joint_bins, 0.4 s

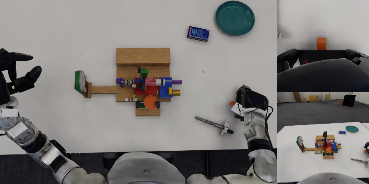R joints -33 -84 77 21 16 10 -8, 289 -371 31, 2 21 -98, 99 -16 -1, 83, tips -23 33 119, -27 131 119, -53 46 56. L joints -21 49 34 -2 -8 10 -23, 310 272 392, 60 -79 -16, 47 18 87, 24, tips 7 67 123, 13 107 122, 51 52 62. Camera 147 23 832, 22 1 -98, 3 -100 0

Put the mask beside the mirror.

118 97 121 65 126 95 132 186 128 128 128 128 128 128 128 128 128 144 104 109 131 135 66 116 79 128 128 128 128 128 128 128 128 128
